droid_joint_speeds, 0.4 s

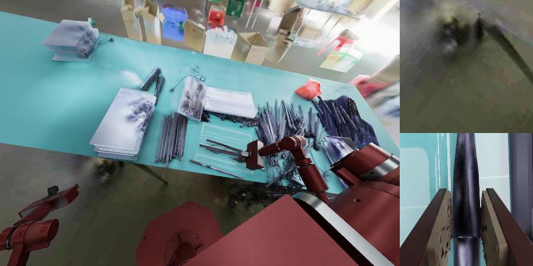R joints 96 -57 -71 -100 53 87 -60, 323 -463 30, 22 26 -94, 77 -64 1, 13. L joints 62 90 -74 -78 8 52 -20, 550 395 -26, 61 -1 -79, 0 -100 2, 74. Base. Head -28 60. Camera 218 -36 742, 42 -34 -84, -44 -89 13

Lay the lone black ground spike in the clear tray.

[-0.01, -0.02, -0.02, 0.05, -0.02, -0.05, -0.03, 1.00, 0.00, 0.00, 0.00, 0.00, 0.00, 0.00, 0.00, 0.00, 0.000, 0.000, 0.000, 0.00, 0.00]
